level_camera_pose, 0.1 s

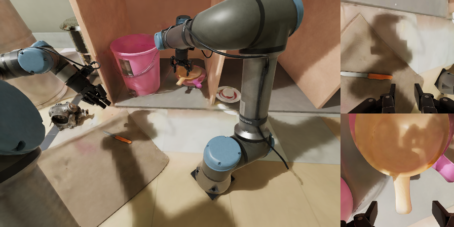R 54 547 875, 1 100 0, 86 -1 -51, 87. L -318 487 537, 57 82 -8, 81 -58 -11, 34. Camera 692, -2 72 69, 100 3 0
R513637469501600500586499449087 L421622384557582492581442489034

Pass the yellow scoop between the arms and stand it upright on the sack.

R513641469501600500586499449087
